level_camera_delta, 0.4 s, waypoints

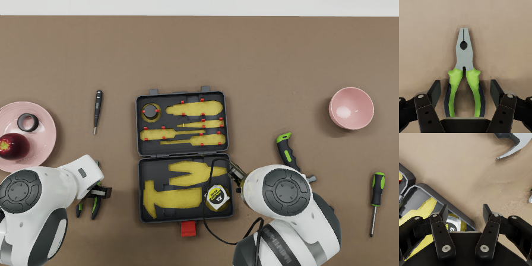R 141 795 -15, 1 100 0, 71 -1 -70, 61. L -277 852 -16, 1 100 0, 99 -1 -15, 72. Camera 869, 2 99 16, 100 -2 0

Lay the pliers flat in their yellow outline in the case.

R654484489500475502493 L500503505500500501499
